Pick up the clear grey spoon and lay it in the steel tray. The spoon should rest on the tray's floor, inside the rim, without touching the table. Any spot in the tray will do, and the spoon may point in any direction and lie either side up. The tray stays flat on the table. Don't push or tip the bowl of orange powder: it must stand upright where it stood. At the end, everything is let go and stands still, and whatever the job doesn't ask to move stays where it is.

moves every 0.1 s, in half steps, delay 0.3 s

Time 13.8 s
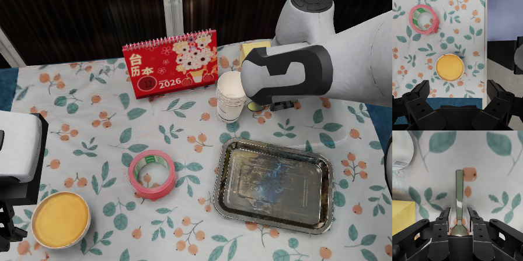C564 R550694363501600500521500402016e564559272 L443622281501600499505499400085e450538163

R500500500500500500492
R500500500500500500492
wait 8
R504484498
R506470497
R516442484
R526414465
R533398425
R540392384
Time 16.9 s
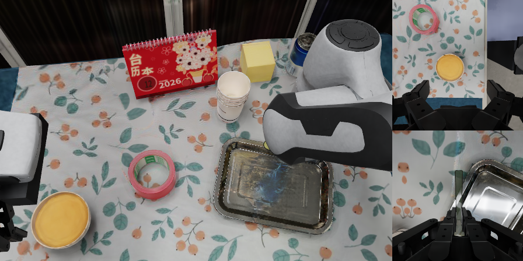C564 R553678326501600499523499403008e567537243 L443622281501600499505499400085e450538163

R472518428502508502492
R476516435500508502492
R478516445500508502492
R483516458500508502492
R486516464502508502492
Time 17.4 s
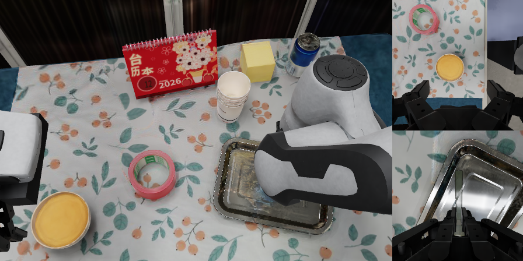C564 R549681317501600500524499403008e566535240 L443622281501600499505499400085e450538163

R487516470502508502492
R487518470500508500492
R489516475500508500492
R491518477498508500492
R492520481500506500492
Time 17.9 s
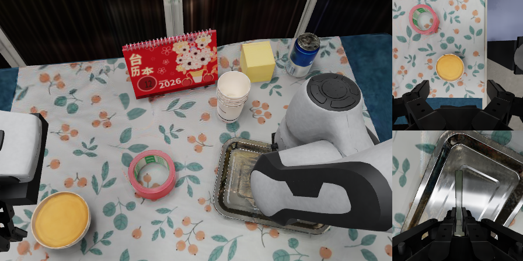C564 R547685312500600500523500403008e566536240 L443622281501600499505499400085e450538163

R494520481
R496516481
R496512481
R496508483498506500492
R496504483498506500492
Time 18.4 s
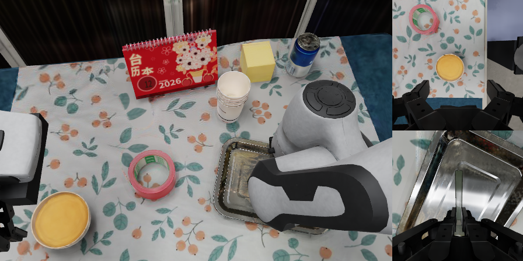C564 R546687311500600500523500403008e565536241 L443622281501600499505499400085e450538163

R496504483498506500492
R496502483500506500492
R496502483500506500492
R496502483500506500492
R496504483498506500492
R496504483498506500492
R496502485
R498502486
R497502488
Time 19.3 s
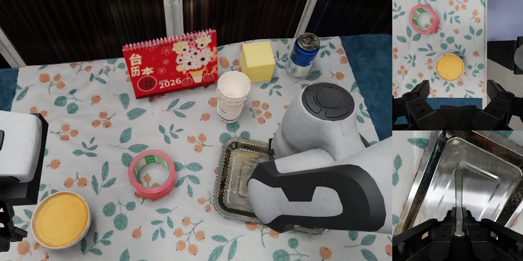C564 R546688311500600500522500402008e565537242 L443622281501600499505499400085e450538163

R497502488
R497502488
R497502488
R497502488
R497502488
R497500492
R498498496
hold
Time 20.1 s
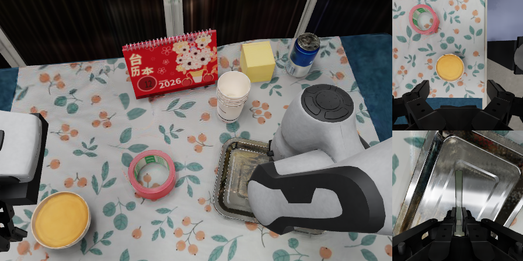C564 R545688310500600500521499402008e565537242 L443622281501600499505499400085e450538163

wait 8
R500504498
R500512498
R502514498
R502520500
R500524502
R500526502
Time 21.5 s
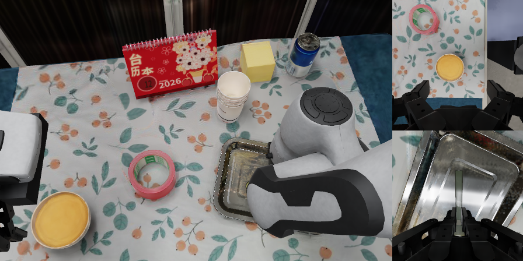C564 R545689309500600500520500402008e565537242 L443622281501600499505499400085e450538163

R502528504
R502528504
R502524504
R501520506
R501516506
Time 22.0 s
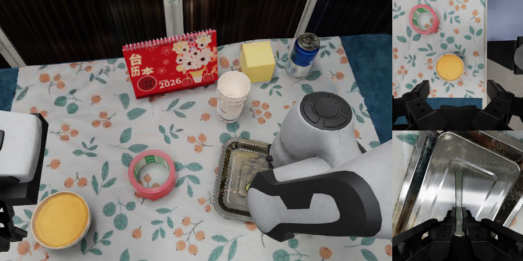C564 R545690309500600500520500402008e565537243 L443622281501600499505499400085e450538163

R501514506
R501514508
R501514506
R501514506
R501514506
R501514506
R501514506
R501514508
R503510508
R501506510
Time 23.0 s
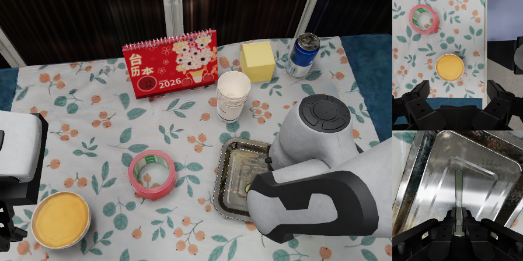C564 R545692308500600500520500402008e564538245 L443622281501600499505499400085e450538163

R501502510
R501500508
R501500508
R501500508
R501500508
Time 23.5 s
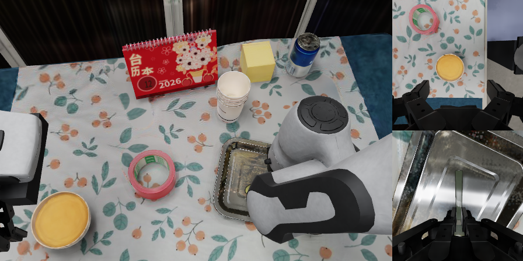C564 R545693309500600500520500402008e564538246 L443622281501600499505499400085e450538163

R501500508
R501500508
R501500506
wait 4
R500500498500500500528
R500500498500500500528
R500500498500500500527
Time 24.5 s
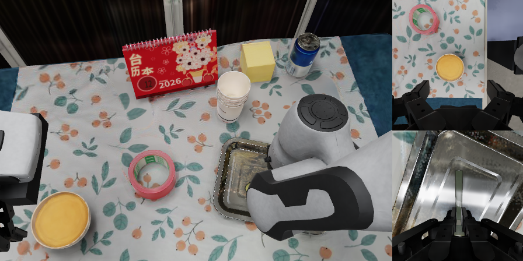C564 R545693309500600500520500402008e564539247 L443622281501600499505499400085e450538163

R500500498500500500518
R500500498500500500508
hold
hold
hold
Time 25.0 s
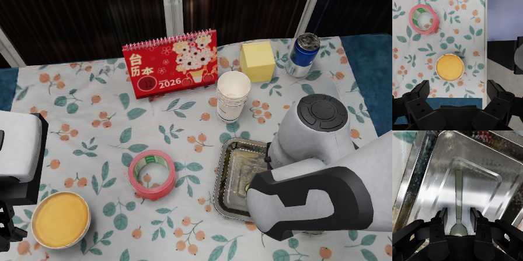C564 R545693309500600500520500402036e564538245 L443622281501600499505499400085e450538163

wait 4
R500486500
R500472500
R500442498
R500412498
R500390496
R499376494
R497386490
R496402485
R496430483
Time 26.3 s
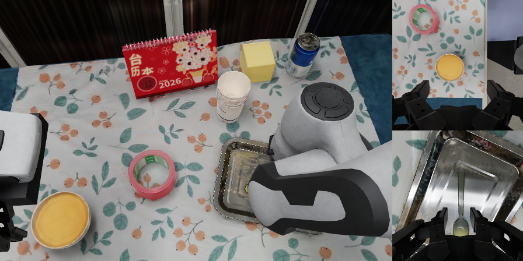C564 R546685311501600500520500402035e565536239 L443622281501600499505499400085e450538163

R496452481
R496472481496496503500
R496484481496496503500
R496488481496496503500
R496488481496496503500
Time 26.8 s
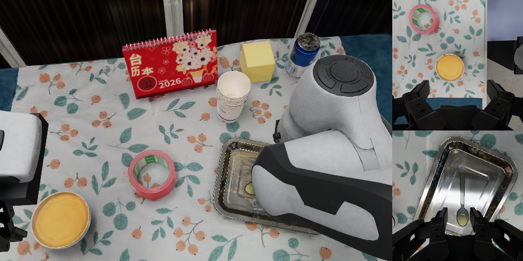C564 R546671312501600502519501402035e567532227 L443622281501600499505499400085e450538163

R496488481496496503500
R496488483496496503500
R496488483
R496488483
R496488483
R496488483
R497488488
R499490490
R503494494
R503496494
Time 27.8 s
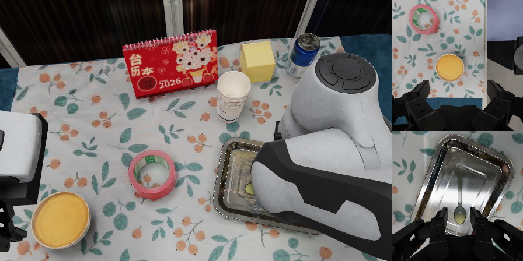C564 R545670310500600500520500402035e568531225 L443622281501600499505499400085e450538163

R504498497
R504500497
hold
hold
hold
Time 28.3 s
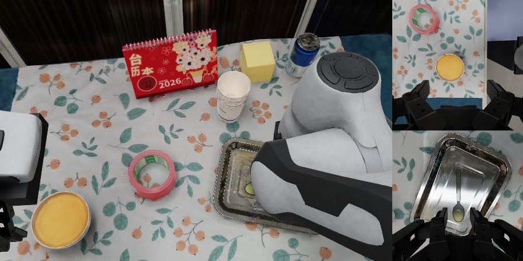C564 R545669309500600499520499402035e568531224 L443622281501600499505499400085e450538163

hold
hold
hold
hold
hold
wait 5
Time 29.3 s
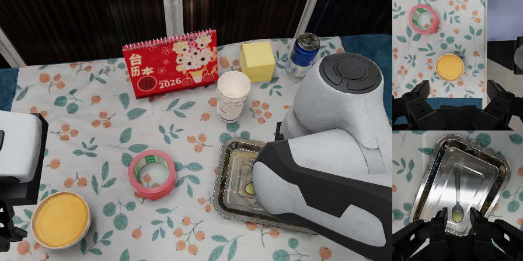C564 R545669309500600499520500402035e568531223 L443622281501600499505499400085e450538163

hold
hold
hold
hold
hold
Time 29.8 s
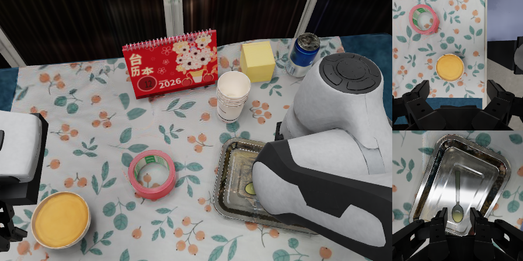C564 R545669309500600499520500402035e568531223 L443622281501600499505499400085e450538163

hold
hold
hold
hold
hold
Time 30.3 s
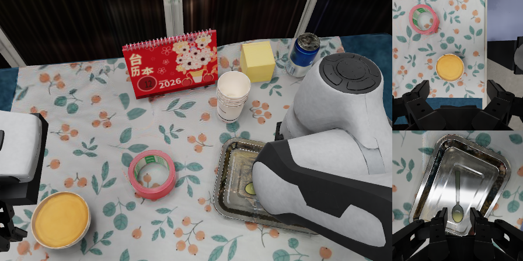C564 R545669309500600499520500402035e568531223 L443622281501600499505499400085e450538163

done
